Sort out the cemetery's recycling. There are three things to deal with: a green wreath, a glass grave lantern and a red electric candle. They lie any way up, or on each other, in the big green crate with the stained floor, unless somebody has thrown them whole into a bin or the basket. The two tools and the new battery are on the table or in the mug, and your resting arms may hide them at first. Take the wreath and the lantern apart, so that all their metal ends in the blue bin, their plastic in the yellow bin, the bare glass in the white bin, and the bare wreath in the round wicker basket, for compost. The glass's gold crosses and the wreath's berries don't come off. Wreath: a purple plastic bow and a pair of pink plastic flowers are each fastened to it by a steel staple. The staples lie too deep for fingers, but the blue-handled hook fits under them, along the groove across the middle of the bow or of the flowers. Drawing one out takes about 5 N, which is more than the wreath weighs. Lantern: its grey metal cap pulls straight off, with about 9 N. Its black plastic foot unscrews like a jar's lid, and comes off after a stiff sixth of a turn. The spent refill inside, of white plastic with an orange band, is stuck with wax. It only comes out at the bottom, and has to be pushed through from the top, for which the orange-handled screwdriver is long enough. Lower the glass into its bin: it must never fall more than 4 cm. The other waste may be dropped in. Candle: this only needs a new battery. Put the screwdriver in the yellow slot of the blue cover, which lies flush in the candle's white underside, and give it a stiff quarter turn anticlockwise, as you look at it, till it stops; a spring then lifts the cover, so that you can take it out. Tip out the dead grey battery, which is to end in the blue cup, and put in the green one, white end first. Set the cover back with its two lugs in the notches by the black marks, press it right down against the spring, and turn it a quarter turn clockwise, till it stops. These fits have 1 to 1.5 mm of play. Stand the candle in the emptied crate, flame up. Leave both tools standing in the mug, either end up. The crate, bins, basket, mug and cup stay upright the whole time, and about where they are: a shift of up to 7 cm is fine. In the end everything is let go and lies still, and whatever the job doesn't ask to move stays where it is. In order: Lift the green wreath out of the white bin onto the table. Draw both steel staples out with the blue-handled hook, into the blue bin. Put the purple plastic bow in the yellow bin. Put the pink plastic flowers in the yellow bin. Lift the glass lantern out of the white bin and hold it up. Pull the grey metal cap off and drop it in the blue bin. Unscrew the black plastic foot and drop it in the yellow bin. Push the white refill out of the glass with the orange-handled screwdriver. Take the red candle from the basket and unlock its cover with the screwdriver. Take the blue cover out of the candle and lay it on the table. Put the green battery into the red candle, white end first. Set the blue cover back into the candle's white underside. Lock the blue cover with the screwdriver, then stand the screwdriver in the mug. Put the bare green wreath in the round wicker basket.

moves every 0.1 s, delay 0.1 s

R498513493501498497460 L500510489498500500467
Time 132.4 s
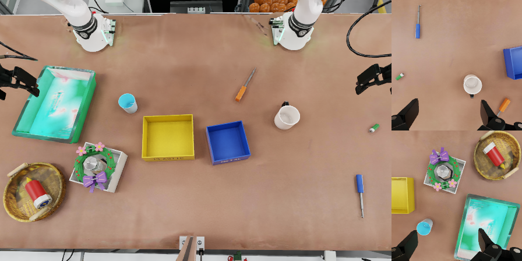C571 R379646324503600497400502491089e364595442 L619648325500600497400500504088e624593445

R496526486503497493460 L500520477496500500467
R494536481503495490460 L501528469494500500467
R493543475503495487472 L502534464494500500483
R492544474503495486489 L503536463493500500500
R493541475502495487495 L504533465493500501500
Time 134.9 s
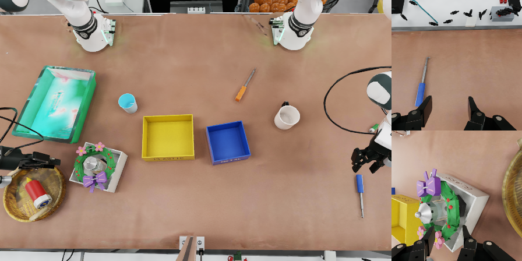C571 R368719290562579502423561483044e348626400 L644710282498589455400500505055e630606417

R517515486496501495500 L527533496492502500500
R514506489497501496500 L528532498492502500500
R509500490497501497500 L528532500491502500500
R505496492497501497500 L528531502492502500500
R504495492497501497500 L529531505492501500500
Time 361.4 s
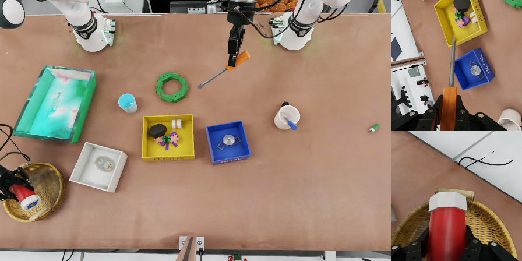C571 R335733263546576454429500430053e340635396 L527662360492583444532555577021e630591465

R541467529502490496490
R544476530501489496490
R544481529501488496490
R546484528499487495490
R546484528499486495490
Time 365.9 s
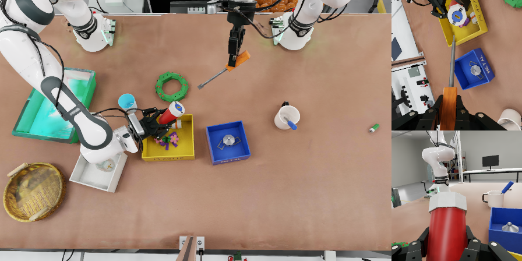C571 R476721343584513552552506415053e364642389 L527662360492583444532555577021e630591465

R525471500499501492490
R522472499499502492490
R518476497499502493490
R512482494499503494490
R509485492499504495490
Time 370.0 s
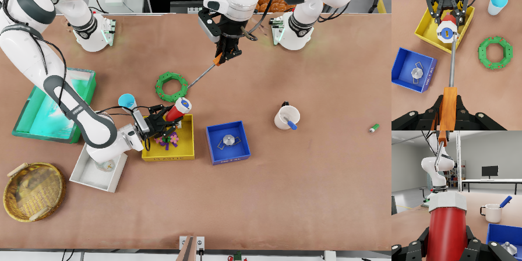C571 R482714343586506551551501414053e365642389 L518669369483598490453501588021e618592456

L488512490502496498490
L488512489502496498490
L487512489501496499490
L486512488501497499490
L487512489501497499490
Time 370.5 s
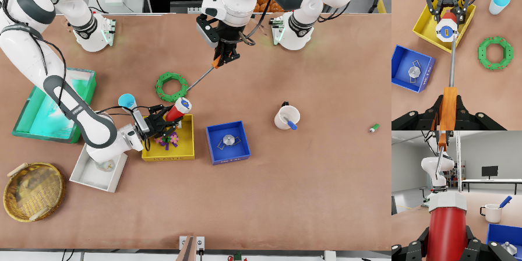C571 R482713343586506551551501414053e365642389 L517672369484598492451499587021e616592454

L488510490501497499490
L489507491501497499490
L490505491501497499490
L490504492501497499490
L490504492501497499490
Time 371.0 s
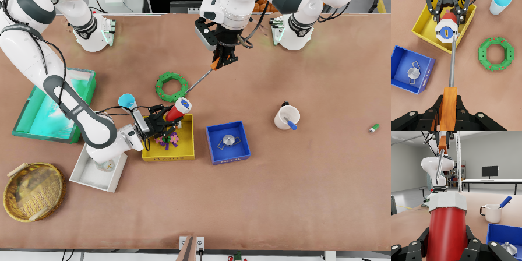C571 R482713343586506551551501414053e365642389 L516674368484598492451499587021e615592453

L491504492501497499490
L491504492501497499490
L491504492501497499490
L491504492501497499490
L491504492501497499490
L491504492
L493503495
L496502498
hold
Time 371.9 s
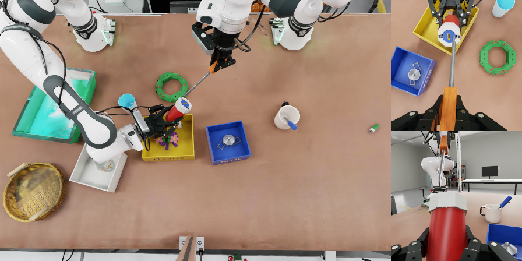C571 R482713343586506551551501414053e365642389 L514675366485598492449499586021e612593451

L500498502
L501498503
L501498503
L501499503
L502499503
L502499503
L502499503
L501499504
L501499504
L501499504
L502499503
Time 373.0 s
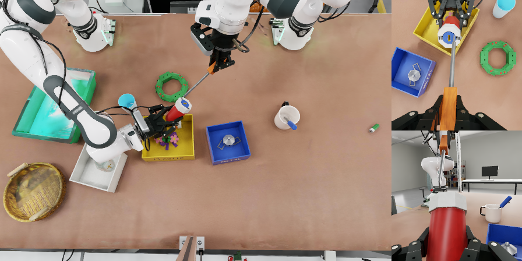C571 R482713343586506551551501414053e365642389 L513675365485598492449499586021e612593451

L502499503
L502499502
L502499502
R499498503 L502499502
R498497505 L501499502
R497495507 L501499502
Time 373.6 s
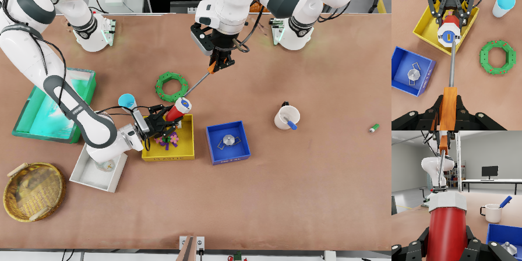C571 R482713343586506551551501414053e365642389 L514675366485599492449499586021e612593451

R496493508499500501490
R497492508
R497492507
R498491506
R499492504
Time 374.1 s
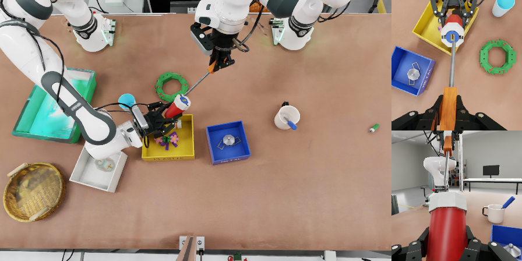C571 R481712346585508552552500415053e364639390 L513675366485599492449499586021e612593451

R500491503
R501491501
R502491500
R502490500
R502492499
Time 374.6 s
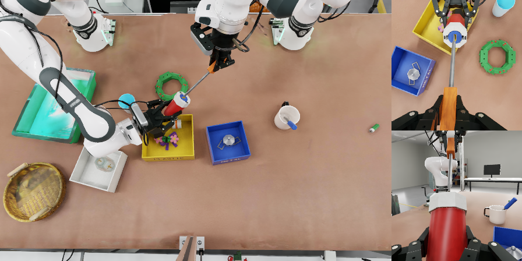C571 R481710347585508552552500415053e364637391 L513675366485599492449499586021e612593451

R501494499
R501495498
R501496498
R501496498
R501496498
R501495498
R501495497
R501495497
R501495497
R501495497
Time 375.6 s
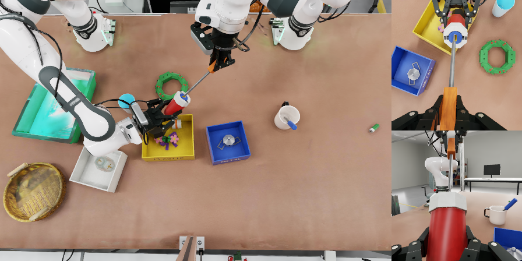C571 R481709347585508552552500415053e364636392 L514674366485599492449499586021e612593451

R501495498
R501496498
R501498499
hold
R501498500
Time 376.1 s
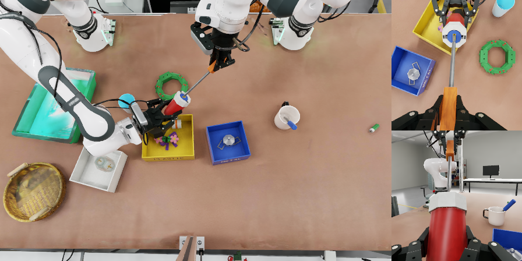C571 R482708347585508552552500414053e364636392 L514674366485599492449499586021e612593451

R502497501
R502496501
R502495501
R502495501
R502494501
R501495501
R501495500
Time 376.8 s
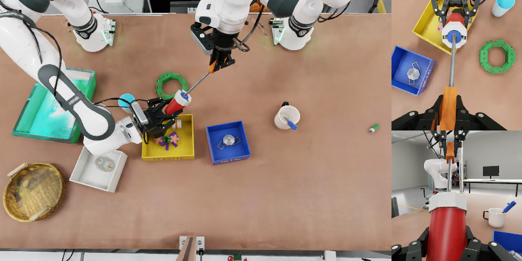C571 R482707347585508552552500414053e364635392 L514675366485599492449499586021e612593451

R501496500
R501497500
R501497500
R500497499
R500498499
R500498499
R500498499
R500498499
R500498499
R500498499
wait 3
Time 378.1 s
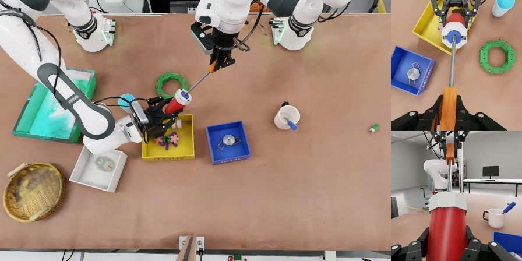C571 R483706348585508551552500414053e364634393 L514674366485599492449499586021e612593451

R500497500
R500496500
R499495500
R498493499
R498493499
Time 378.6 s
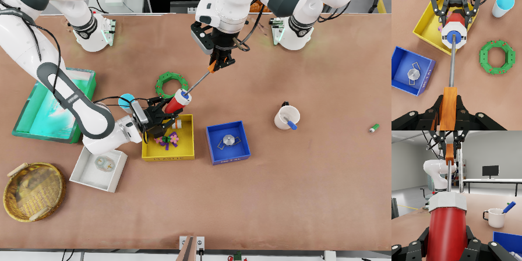C571 R483705347586508551551501414053e364634393 L514674366485599492449499586021e612593451

R498492499
R500492500 L501502500
R501492501
R503493502
R504493503500500500490
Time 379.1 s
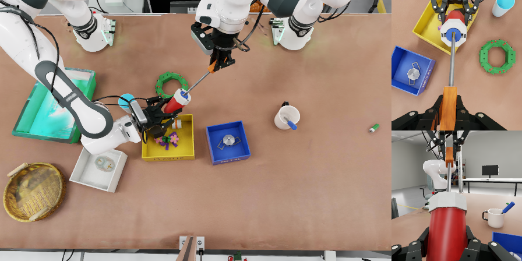C571 R482704347586508551551501414053e364633394 L514675366485599492449499586021e612593451

R504493503498499503490
R504492503496499507490
R503492503493499511490
R503492504491498514490
R502493505489497517490 L498500501
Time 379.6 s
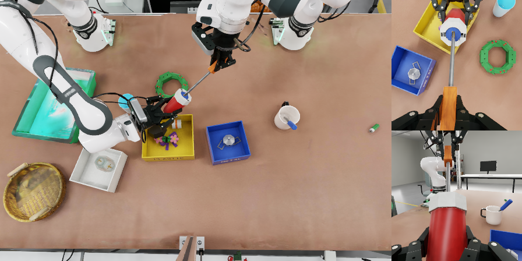C571 R482703346586514549549501413053e364629396 L514674366485599492448499586021e612593451

R503493506489497519490 L498501501
R504495506491497514490 L498501501
R505496506494497509490 L498501501
R505498506497496505490 L497501500
R505499506498496502490 L497502500
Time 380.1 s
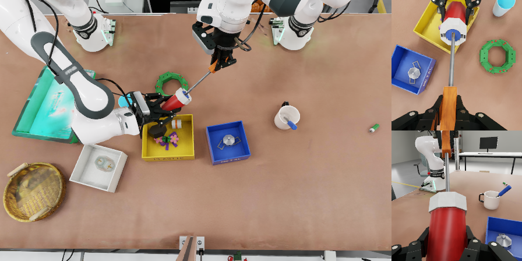C571 R481701346583532546548501412053e366621402 L515674366485599492448499586021e613593451

R505500506499496501490 L496503499
R505500506499496501490 L496502499
R505499505498496501490 L496501499
R506499504498496501490 L496501498
R506499504498496501490 L497500499
R506499504498496501490 L498499499
R506499504497497501490 L498498500505496504490
R506499504496497500490 L497498500511491507490
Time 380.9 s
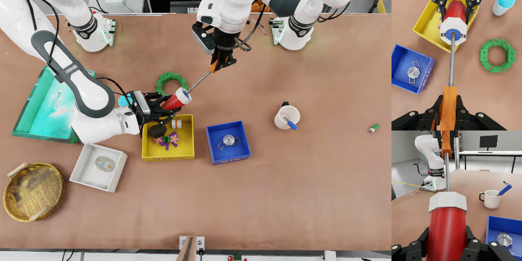C571 R481701346582533546548502412053e367621402 L515674366485599493448499585021e613593451

R505499503495498500490 L496497500517487510490
R504498502494499499490 L495497499519485511490
R503498501493500498490 L493496497520485511490
R502499500493501498490 L491496496520485511490
R501499499493502497490 L490495494521485510490
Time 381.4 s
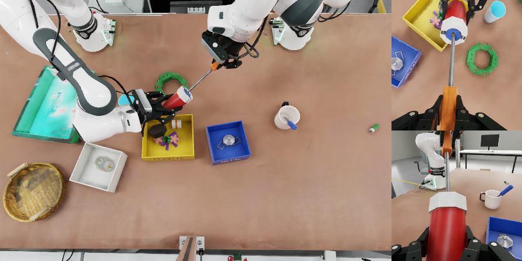C571 R482701348582534546549500413053e367620403 L516674368474596509437476574021e614593450

R501499498494503497490 L489495493521485510490
R501498498494503496490 L489494492521485510490
R500498497494503496490 L488494492521485510490
R500497497494503496490 L488494492521484511490
R499497497494503496490 L488493492521484511490
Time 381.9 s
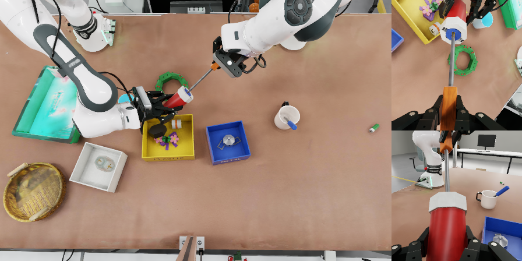C571 R483702348584535542546495412053e368618405 L516674369458587526430451551021e613594447

R500496497494503496490 L488493491521484511490
R500496498494503496490 L489493492521485511490
R500497498494503496490 L489494492520485512490
R501497499494503496490 L490494493520485512490
R501497499494503496490 L491494493520484512490
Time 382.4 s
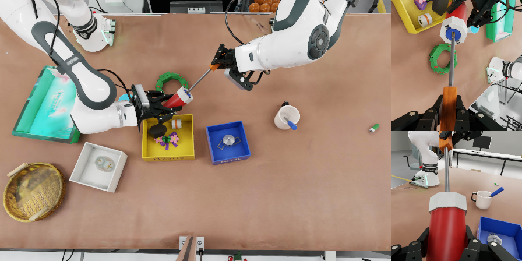C571 R482702347586535537543490410053e367616407 L515673368442573537430432522021e612595443

R502496499494503496490 L491493494521484512490
R502496499493503496490 L492493494521484512490
R502496499493503496490 L492493493520484512490
R502496499494503496490 L493493493520484513490
R502495499494502496490 L493493493520484513490
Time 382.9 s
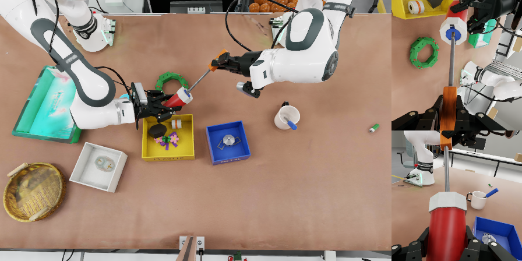C571 R482702347588534532539484409053e366614409 L514672367426554540438422490021e613595442

R502495499495501496490 L493493493515489510490
R503495499496501497490 L494493494509493506490
R503494498496500497490 L494493493504496504490
R503493496496500497490 L493492492503497503490
R503493496496500497490 L493492492503497503490
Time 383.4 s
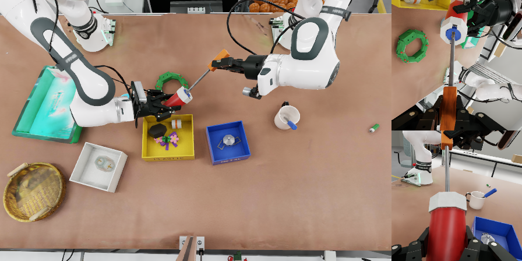C571 R482703348589534530537483409053e366613410 L514673367419544538445420474021e614595441

R503493496496500497490 L493492492503497503490
R503493496496500497490 L494492492503497503490
R503493496496500497490 L494492492503497503490
R503493496496500497490 L494492492503497503490
R503494497496500498490 L494492492502498503490
R503495498 L494493493502498502490
R503496500 L495494493502498502490
R503497501 L495495493
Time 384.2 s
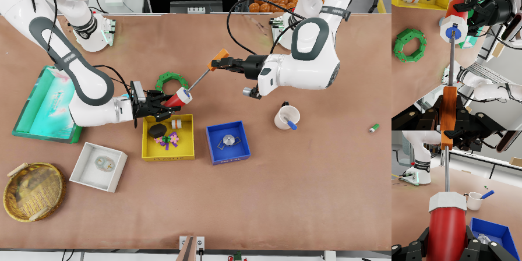C571 R482702346590534529537479409053e366613410 L513672367418542538446420473021e614595441

R503497501 L495495493
R503497501 L495495493
R503497501 L495495493
R503497501 L495497495499500500490
R502497500 L495499496496503498490
R502498501 L496501497493505496490
R502498501 L497503499490507495490
R503499501 L498504500490507495490
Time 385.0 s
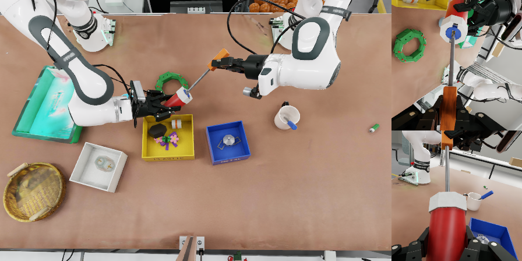C571 R482701346590534528537478410053e366613410 L513671367418543538446420474021e614595441

R502500501 L499504501490506495490
R502500501 L501502502492505496490
L503501503492504497490
L505499504493504497490
L507498505493503497490
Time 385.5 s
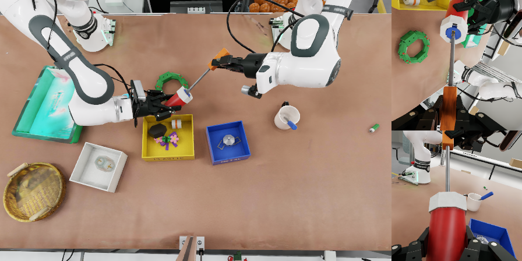C571 R483700346590534528537477410053e366612410 L514671367421546539443420479021e614595441

L508497506494503498490
L509496506494503498490
R499502500 L514493509495503498490
R498502500 L518491512495502498490
R498502500 L518491512496502498490
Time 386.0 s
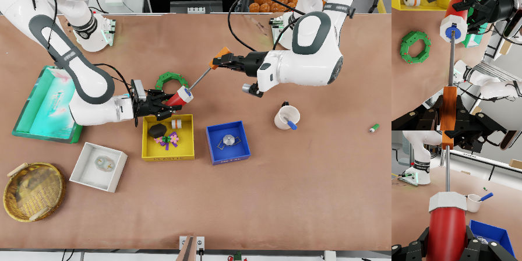C571 R483700347590533528537477410053e366612410 L515670368422548539442421481021e615594442

R498502500 L520489513496502499490
R498503499 L520490512496502499490
R498503499 L520490512497502499490
R498503499 L519491512497502498490
R498503499 L519492513497502498490
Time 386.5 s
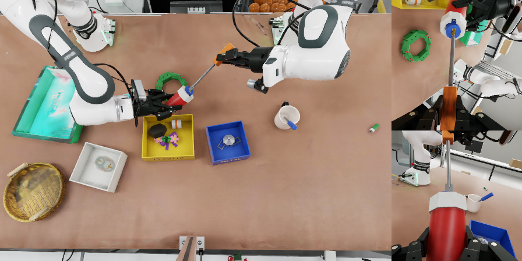C571 R483700347590533528537478410053e366612410 L518667370421548539443420482021e617593445

R498503499 L519493513497502498490
R498503499 L519493512497502498490
R498503499 L517495511498502498490
R498503499 L515497509498502498490
R498503499 L513498508498502498490
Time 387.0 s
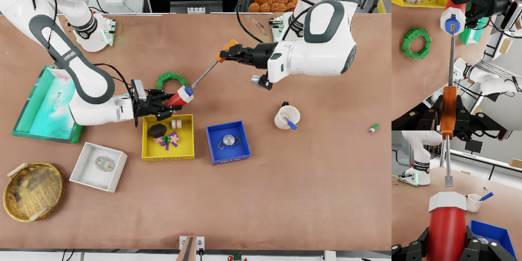C571 R483700347590533528537478410053e366612410 L520665371421548539443420482021e620593448

R499502500 L511499507497502498490
L511499507497502498490
L511499507497502498490
L511499507497502498490
L511499507497502498490
L510498506498502498490
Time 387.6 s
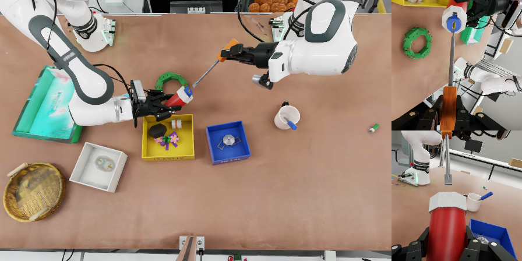C571 R483700346590533528536478409053e366612410 L521665372422549539442420483021e620593448

L507498505
L504499503
L501501501
hold
hold
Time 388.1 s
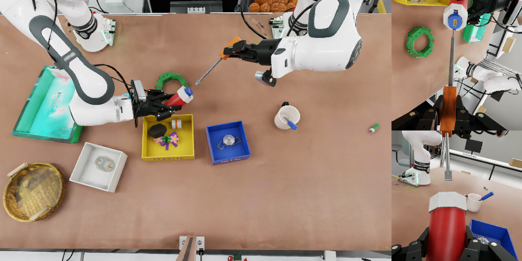C571 R483700347590533529537478409053e366613410 L523664373423550539441421485021e622592450

hold
hold
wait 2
R509506499508500498490 L501510504502499492490
R519512499515501496490 L502518509505499484490
R527518498522501494490 L501524513507498478490
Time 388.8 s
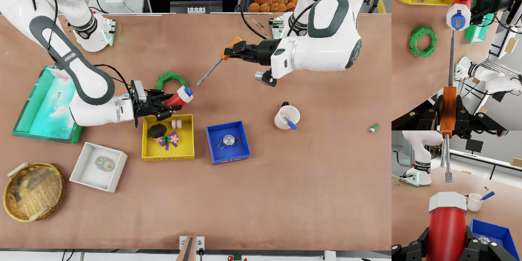C571 R483701347590532530537481409053e366614409 L525666374425553540438423484021e622592450

R533522495525501493490 L498525515507498476490
R536523493526502492490 L496525513506497475490
R536521491526502491490 L496526510505497475490
R536519490527503491490 L496527506503496475490
R536516490527503491490 L496529503502496474490
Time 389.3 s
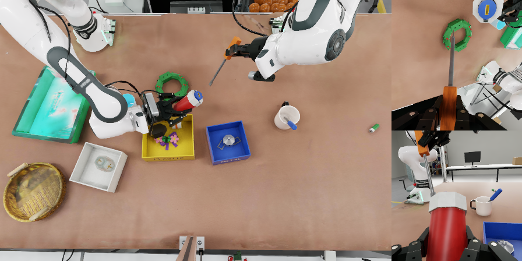C571 R493710349591518537537507407053e369627398 L528676382444569545418449475021e620592451

R527508489519504492490 L496531500500495474490
R519500489512504494490 L495533498499495474490
R511493490506504496490 L495534496497494475490
R506487491504503497490 L495535496496494475490
R505485493502503497490 L495535495494494475490
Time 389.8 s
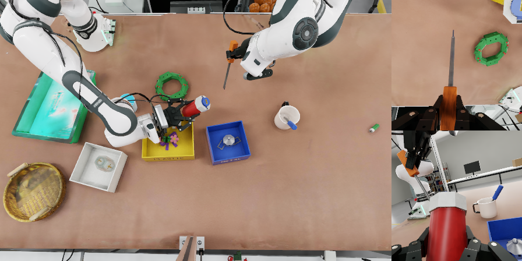C571 R500717348592506539537522410053e371640390 L531687385468585542407480469021e617593450

R505487494502503497490 L496535495493494475490
R505489496502503498490 L494535494492494476490
R505490496502503498490 L494536494491493476490
R505490496502503498490 L492537492490493477490
R505490496502503498490 L490538492488494478490
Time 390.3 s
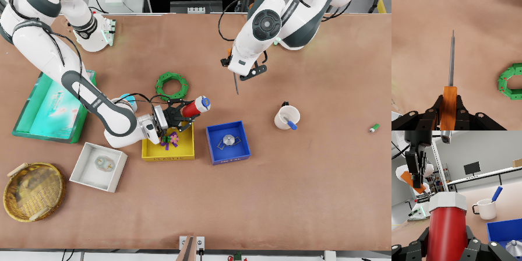C571 R500716348592506539537522410053e371640390 L534700386495594533408508461021e612594448

R504490496502503498490 L488538491486494480490
R505490496502503498490 L486539490485494481490
R504491497501502498490 L485540490483495483490
R503492498 L484541489481495484490
R503492498 L483542490480496485490
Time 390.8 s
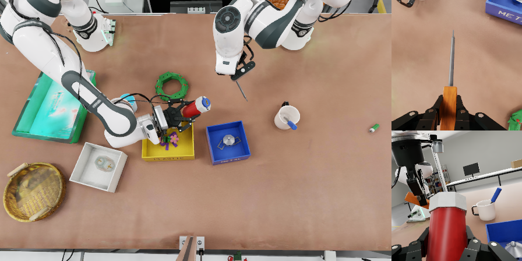C571 R500715347592505538536523410053e371640390 L534713384519597515417524450021e604596446

R503493498 L482543491479496485490
R503493498 L480544493479497487490
R503493498 L478545493478498489490
R503493498 L474545494477499492490
R503493498 L471545495477500494490
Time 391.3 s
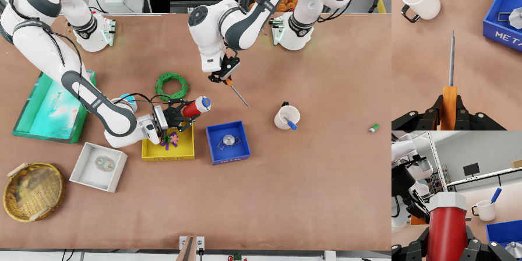C571 R501715347592505538536523410053e371640390 L531726382537592488425522438021e593600444

R502494499 L467545496477501497490
R501495500 L465545497476502498490
R500496500 L467545496479502499490
R500497501 L471542496483502500490
R500497501 L476536495488502500490
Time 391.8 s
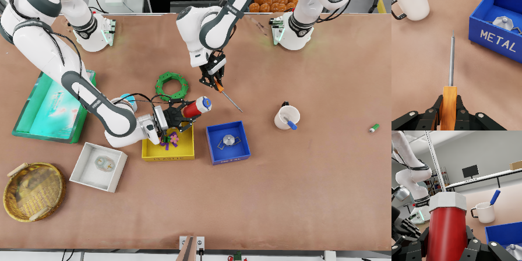C571 R501714346593503537536523409053e371640390 L523741382540583461425505434021e581607444

R500497501 L483531493493501500490
R500497501 L487526493497501500490
R500497501 L489523493
R500498501 L490521494
L491519496
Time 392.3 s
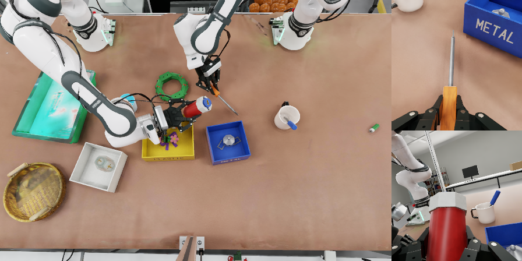C571 R501714346593503537536523409053e371640390 L520750382540580456425501433021e573612444

L491519497
L491517498
L491517498
L491517497
L491516497
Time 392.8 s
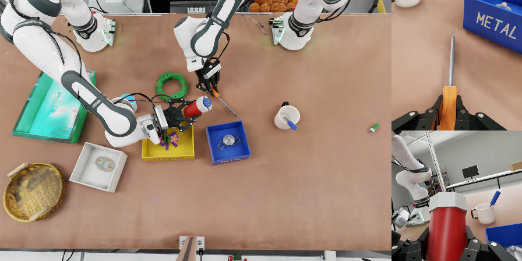C571 R502713346593503537536523409053e372640390 L520753381540580456425501433021e571614443

L491513497
L492511497
L492509498
R499501501 L492509498
R499501501 L492509498
R499501501 L492509498
L492509498
L492509498
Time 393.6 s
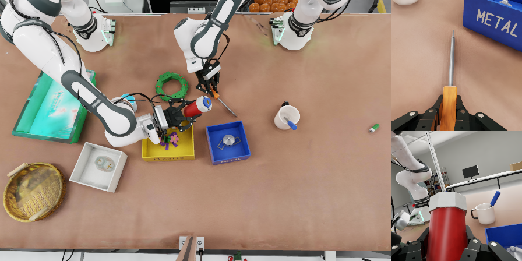C571 R502713347593503537536523409053e372640391 L520755381540580456425501433021e570615443

L493508498
L495506499
L497503499
hold
hold
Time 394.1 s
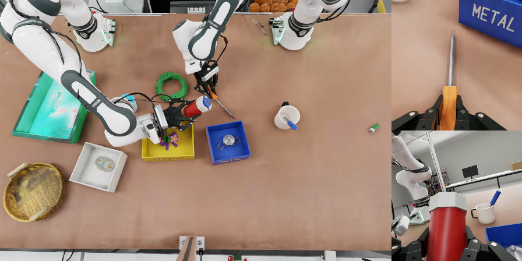C571 R501713347593503537535523409053e371640391 L518757381540580454424500435021e568617443

hold
L500499501500500500528
L500499501500500500528
L500499501500500500528
L501499501500500500521
